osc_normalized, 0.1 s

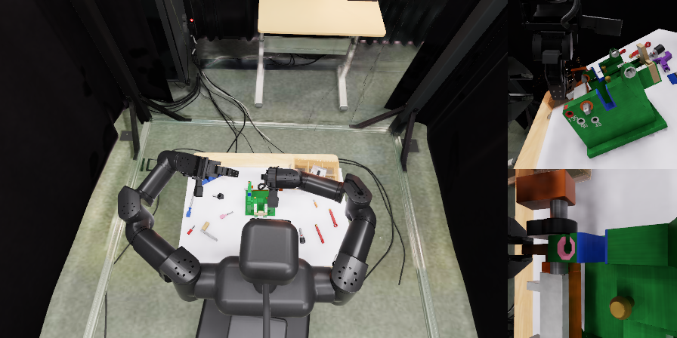R 518 -44 90, 47 0 -88, 0 100 0, 9. L 482 128 185, 5 -89 -45, 44 43 -79, 15. Camera -88 36 1337, 46 1 -89, 3 -100 1

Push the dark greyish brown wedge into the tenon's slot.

[-0.010, -0.002, -0.004, 0.004, 0.004, 0.003, 1.00, 0.000, 0.000, 0.000, 0.000, 0.000, 0.000, 0.73]
